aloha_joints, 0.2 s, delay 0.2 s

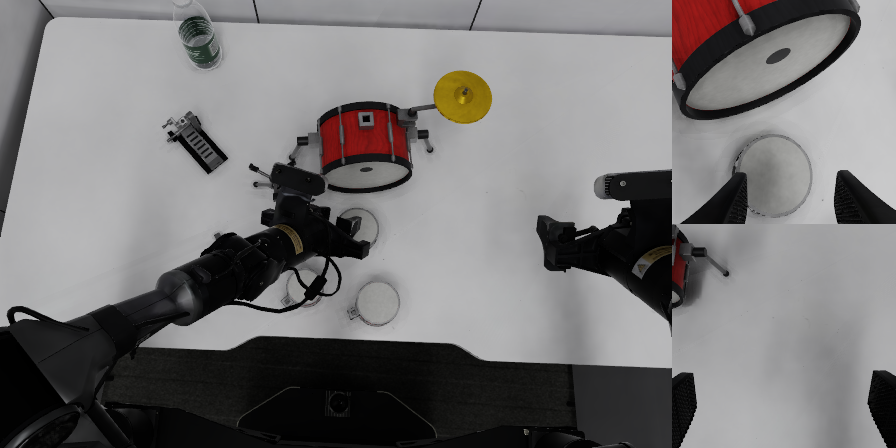R joints 12 63 -56 -2 53 3, 282 -262 276, 58 9 -81, 15 -99 -1, 91. L joints -44 96 -48 -9 2 -18, 312 25 117, 48 -48 -73, -33 -87 35, 44. Camera 100 16 864, 27 2 -96, 6 -100 0
[-0.770, 1.671, -0.838, -0.164, 0.039, -0.317, 0.45, 0.201, 1.095, -0.986, -0.039, 0.931, 0.046, 0.92]

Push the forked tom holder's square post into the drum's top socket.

[-0.713, 1.706, -0.887, 0.112, 0.304, -0.735, 0.46, 0.173, 1.056, -0.964, 0.004, 0.963, -0.007, 0.92]
